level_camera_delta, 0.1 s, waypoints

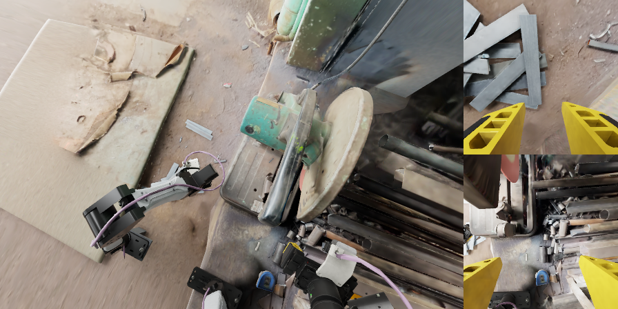R 200 536 -130, 21 88 43, 90 0 -44, 94. L -145 908 99, -1 98 19, 95 -6 32, 44. Camera 981, 0 97 24, 100 0 0

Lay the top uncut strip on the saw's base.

L487521489496498506499
